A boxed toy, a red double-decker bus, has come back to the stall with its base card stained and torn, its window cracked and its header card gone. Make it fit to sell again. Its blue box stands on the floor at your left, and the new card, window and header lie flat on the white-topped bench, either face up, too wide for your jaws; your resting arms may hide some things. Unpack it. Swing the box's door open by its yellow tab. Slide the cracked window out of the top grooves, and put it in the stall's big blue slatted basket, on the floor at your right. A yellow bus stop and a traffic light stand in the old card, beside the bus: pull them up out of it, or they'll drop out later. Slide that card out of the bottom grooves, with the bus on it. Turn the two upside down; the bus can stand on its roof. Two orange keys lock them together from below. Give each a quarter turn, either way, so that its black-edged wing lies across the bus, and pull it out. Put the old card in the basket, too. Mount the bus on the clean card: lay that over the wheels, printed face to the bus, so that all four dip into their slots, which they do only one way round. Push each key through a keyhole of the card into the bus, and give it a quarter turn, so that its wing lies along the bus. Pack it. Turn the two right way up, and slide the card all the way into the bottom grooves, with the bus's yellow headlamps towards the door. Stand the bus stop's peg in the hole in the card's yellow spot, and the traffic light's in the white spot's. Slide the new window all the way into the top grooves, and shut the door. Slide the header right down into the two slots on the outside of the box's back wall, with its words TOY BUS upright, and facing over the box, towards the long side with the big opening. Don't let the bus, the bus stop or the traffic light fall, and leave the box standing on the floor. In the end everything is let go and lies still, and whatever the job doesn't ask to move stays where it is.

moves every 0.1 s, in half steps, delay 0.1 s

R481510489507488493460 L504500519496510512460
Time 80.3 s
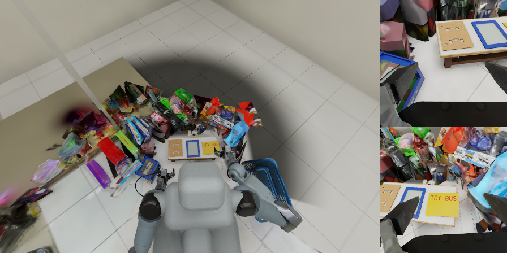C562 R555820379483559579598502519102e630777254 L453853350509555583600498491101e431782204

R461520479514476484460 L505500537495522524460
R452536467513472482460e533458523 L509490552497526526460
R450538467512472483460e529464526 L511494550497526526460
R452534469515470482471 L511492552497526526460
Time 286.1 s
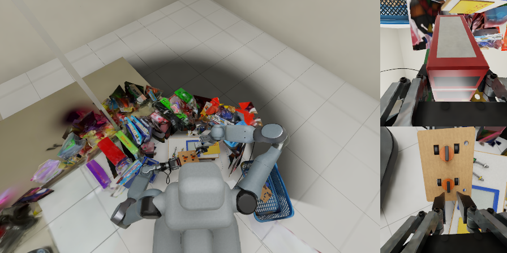C562 R508826365456588485470501595020e607704343 L490845358595510531469500595050e402797256

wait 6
R507502505e504498497
R534502521504508501500e518492484
R569504546512518500500e541484465
R603504560516526498500e560480447
R627502562518532498500e572478429
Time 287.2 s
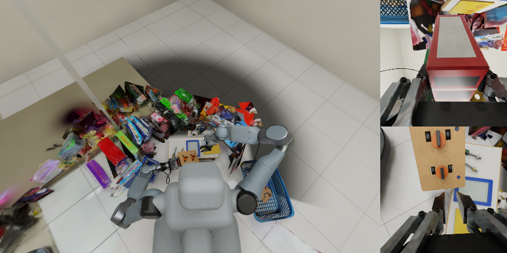C562 R521827373454589496481495598020e614702336 L490845358595510531469500595050e402797256

R645500560520540501500e581482410
R651498547521544507500e587490395
R650500528521546511500e587504381
R636502510520550515500e584522372
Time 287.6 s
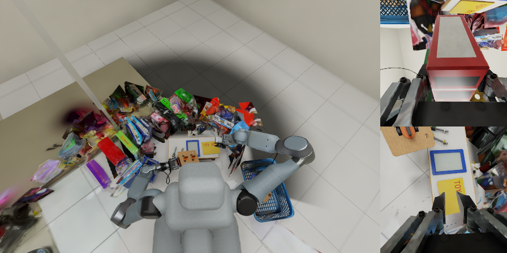C562 R551826384454585525513479597020e630702316 L490845358595510531469500595050e402797256

R608504494519550521500e576542369
R571508479517548526500e564564369
R534512470516546532500e551582378
R498510469515544536500e537598388
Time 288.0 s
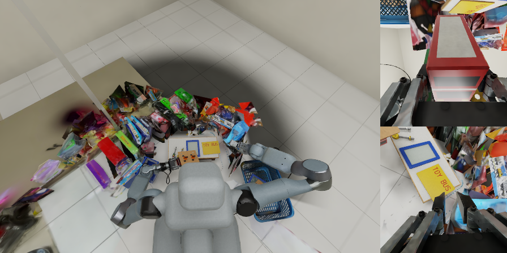C562 R568828383453571553550472582020e644714291 L490845358595510531469500595050e402797256

R464506469513540540500e523608404
R435496475512534542500e509614420
R418488479511528542500e498610441
R411480484507522539500e489604458
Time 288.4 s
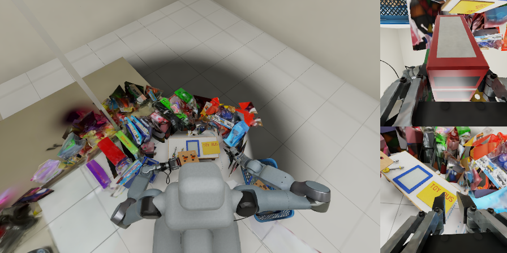C562 R558827378452551571576484563020e647735274 L490845358595510531469500595050e402797256

R413476488505518535500e486592472
R422472492506514529500e484578484
R438476494503508521500e485556490
R464484497502504512500e490534497
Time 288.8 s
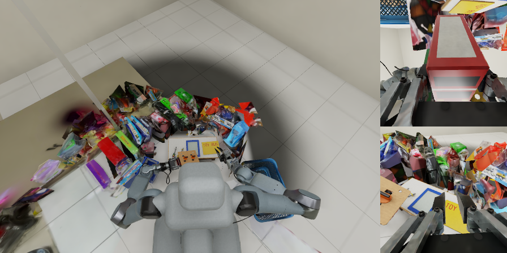C562 R543823376451539578584499554020e645751269 L490845358595510531469500595050e402797256

R486492500e496512499
hold
hold
hold
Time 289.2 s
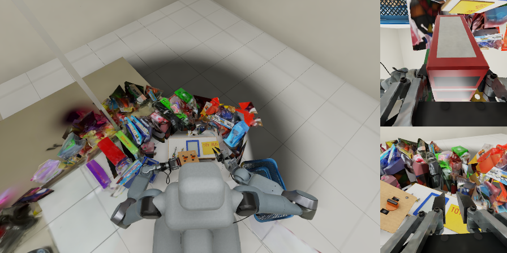C562 R541822376450537578585501553020e644754268 L490845358595510531469500595050e401796255

hold
L490492501489490494490
L478484501478480487490
L474480497474476484490
L475482495476474487490
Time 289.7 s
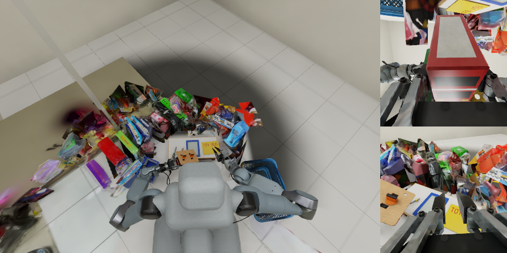C562 R541822376450537579585501553020e644754268 L486843359591508541458516590050e401795250

L476480495476474487490
L476478495474476484490
L476476495476476485490
L476478497476476487490
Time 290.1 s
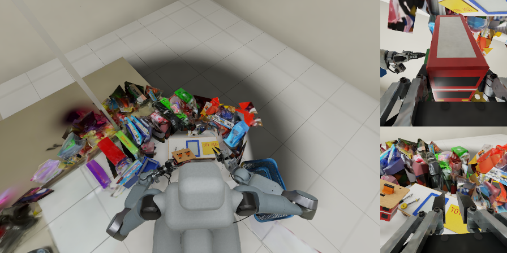C562 R541822376450537579585501553020e644754268 L481840359582508557445537575050e400790239

L476478495476476487490e492468457
L476474497476476485490e494468457
L479478493476478485490
L480476495476476487490
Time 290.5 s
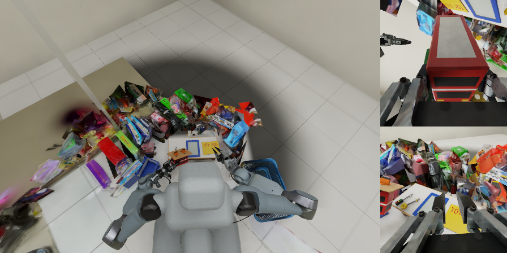C562 R541822376450537579585501553020e644754268 L476836359572512569438556555050e400785230

L480476495476476487490
L480472495478476485490
L478476495476476483490
L478476495476478483490
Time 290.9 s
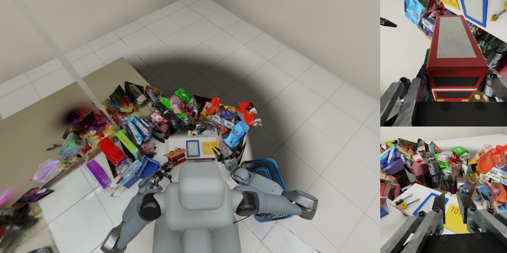C562 R541822376450537579585501553020e644754268 L471833359559519578437571530050e403780221

L477480493476478483490
L477480493476478481490
L477486489477480479490e510478471
L475488489479482479490e507478475
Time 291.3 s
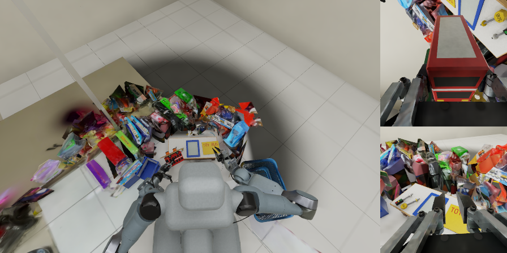C562 R541822376450537579585501553020e644754268 L465831358549527583445583506050e407776214

L476494485477484479490
L476494485477484477490
L474496484479484475490
L474498482479484475490
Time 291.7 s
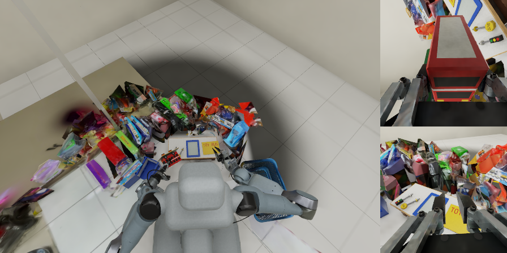C562 R541822376450537579585501553020e644754268 L460831355544533583461591484050e409773209

L472502482477484475490
L474500482477484475490
L472500484479484477490
L474500482479484475490
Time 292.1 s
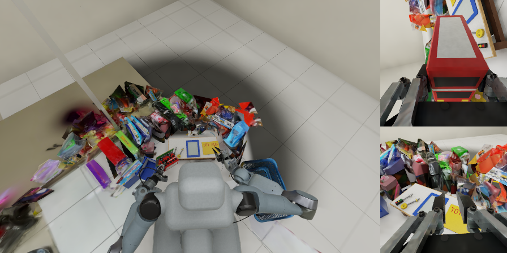C562 R541822376450537579585501553020e644754268 L454833351541540582482592464050e411770205

L474500482477484475490
L472500482477484477490
L472498484479486475490
L472500482479484475490
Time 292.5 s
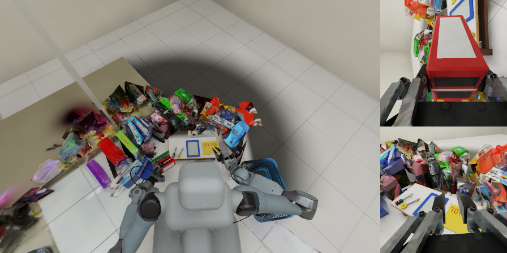C562 R541822376450537579585501553020e644754268 L449833347540546579506585448050e412766203

L469508478479484475490
L467512473479486473490
L460520466481486473490
L455526462481486473490
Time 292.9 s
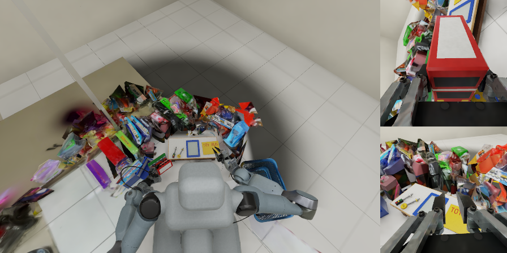C562 R541822376450537579585501553020e644754268 L442835342541549577529573438050e412763201

L454534453482486471490
L452536451485486474490
L466528465490492485490
L466528467492492483490e484482502
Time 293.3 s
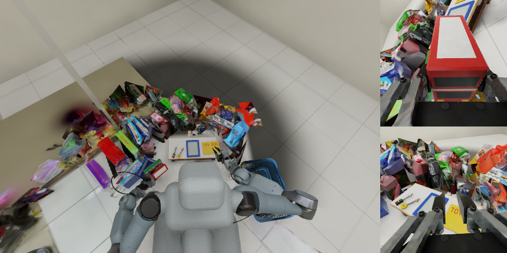C562 R541822376450537579585501553020e644754268 L434842334543550575547559434050e411758200

L463528461491490475490
L461538456489492480490
L464538455491492481490
L462536452491490477490
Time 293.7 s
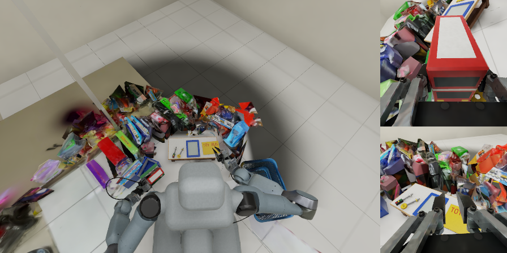C562 R541822376450537579585501553020e644754268 L427846327546546576561546435050e408756201

L462540452491492481490
L464538455491492479490
L462536454491490475490
L461538456491492481490
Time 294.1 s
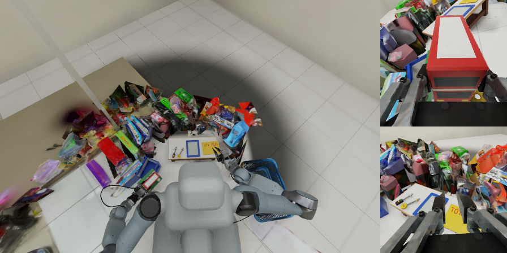C562 R541822376450537579585501553020e644754268 L420853318549542577572531438050e405756203

L462538454491492481490
L463534457493490477490e503524508
L465536457492492481490e531544496
L475522474495494489490
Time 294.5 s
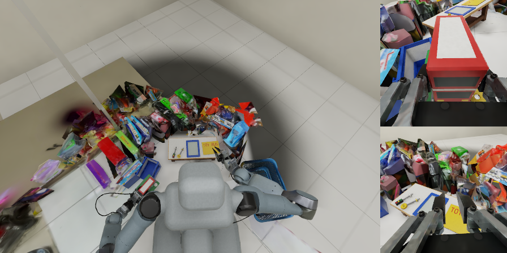C562 R541822376450537579585501553020e644754268 L414861309551539577579514440050e404758205

L474512486497494492490
L478510487497494490490e520528499
L480516481497496492490e529534498
L480512487499494494490
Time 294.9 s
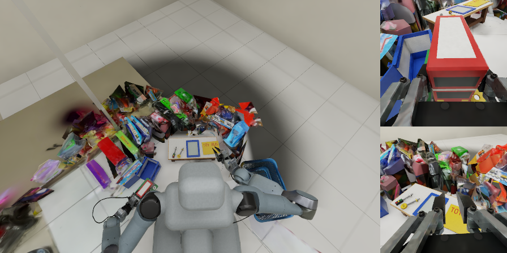C562 R541822376450537579585501553020e644754268 L411864305551538577582507443050e408764205

L479508493499496496490
L485506490499498496490e528528500
L489506490499498496490e539536497
L484506496501494496490
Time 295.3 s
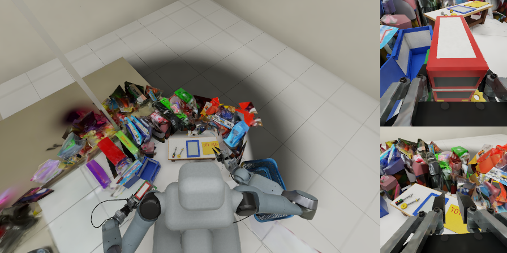C562 R541822376450537579585501553020e644754268 L408866303551537578583503444050e412769205

L482504496501496496490
L489504494e524526503
L495502495e526522500
L494496503
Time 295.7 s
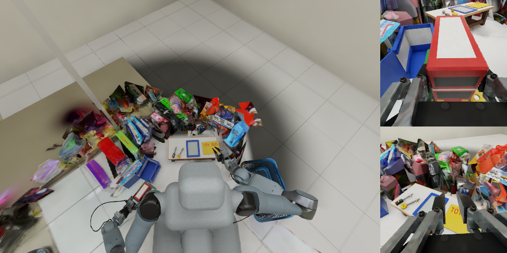C562 R541822376450537579585501553020e644754268 L407867302551536578584501446050e416773205

L494498503
hold
hold
hold
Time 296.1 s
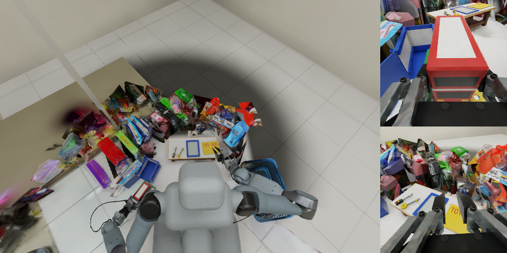C562 R541822376450537579585501553020e644754268 L406867302550536579584501446050e417775205

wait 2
L477518507498494502490
L455538516496486501490
L444546523496484503490e516546528
L451550520496486503490e520552531
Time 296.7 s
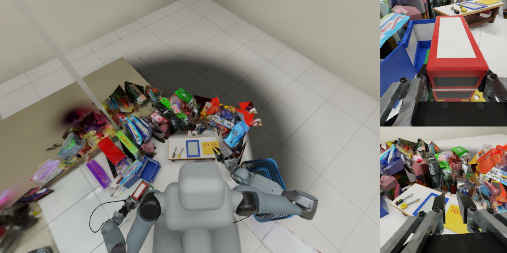C562 R541822376450537579585501553020e644754268 L400873304545539580587501451050e418779208

L448546523498482502490
L455544520496484501490
L470532512498490502490
L490528511e515532526
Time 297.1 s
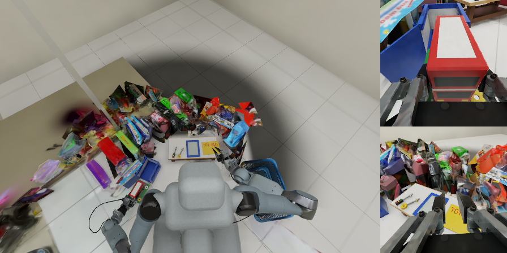C562 R541822376450537579585501553020e644754268 L391881308536541584592501460050e420786214

L500530512e516536528
L500524516
L498520512
L501518508
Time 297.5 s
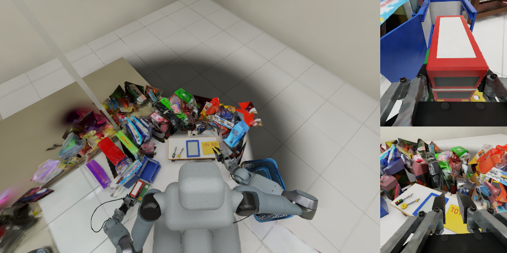C562 R541822376450537579585501553020e644754268 L391886310535541584592502461050e421791218

L501516508
L501514508e510518515
L501514508e512518516
L499512508
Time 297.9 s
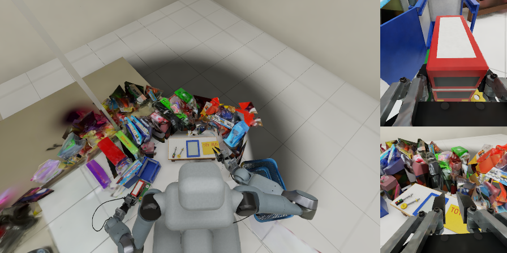C562 R541822376450537579585501553020e644754268 L392890311536541584592501460050e422794221

L499508506
L500504502
hold
hold
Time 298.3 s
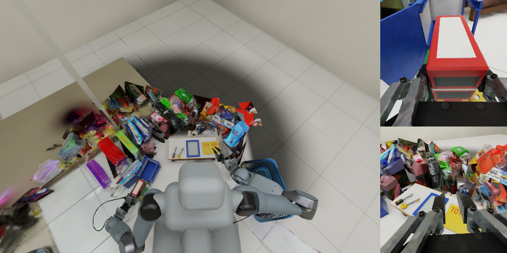C562 R541822376450537579585501553020e644754268 L392891312535541584592502461050e422795223

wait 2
L503500506
L507500511
L504500513
L506500513
L506500515502498498490
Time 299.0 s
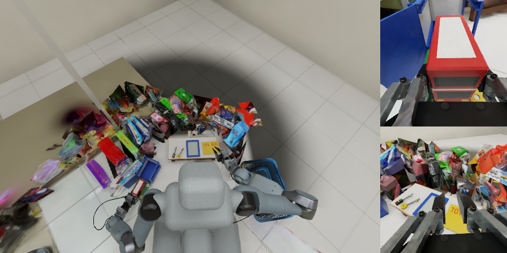C562 R541822376450537579585501553020e644754268 L392891314535541584592502460050e423796223

L506500513e513512508
L504500513
L502500512
L500498512
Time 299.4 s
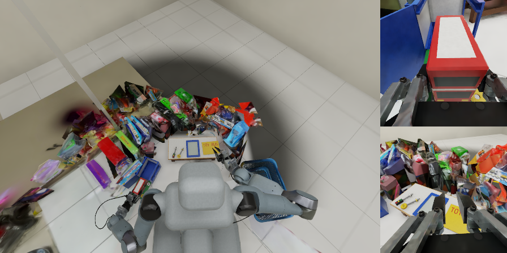C562 R541822376450537579585501553020e644754268 L394891316535540584592501461050e424797224

L502498512
L504500515
L506500513502500498490
L506500513
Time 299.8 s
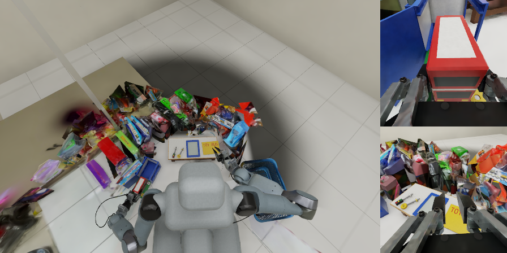C562 R541822376450537579585501553020e644754268 L394891318535540585592501461050e425798225

L506500513
L505500511
L503500506e509508507
Le507508507
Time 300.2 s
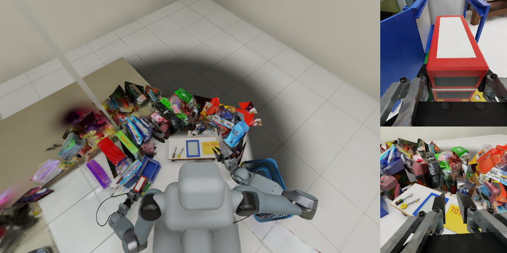C562 R541822376450537579585501553020e644754268 L395892320536540585592501460050e425799226

L497498504
hold
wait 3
L509500521504500499490
L518502543
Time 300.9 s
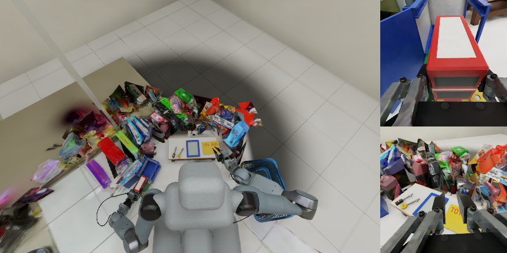C562 R541822376450537579585501553020e644754268 L395892321535538585592501461050e426800227

L525504554
L525502554502502498490
L525498556
L525500556
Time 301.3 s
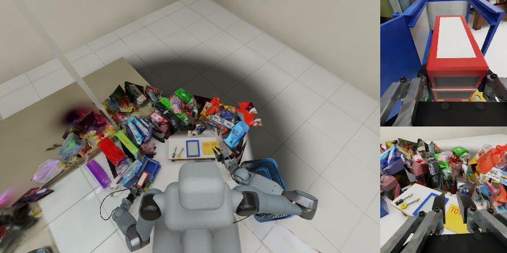C562 R541822376450537579585501553020e644754268 L400892332536537586592501461050e428803231

L527498554
L527498554
L518498533
L516498528
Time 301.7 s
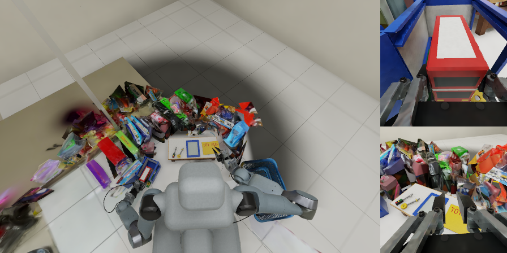C562 R541822376450537579585501553020e644754268 L404892342536537586592501461050e429805234

L514502528
L518500533
L511498520
L510500515
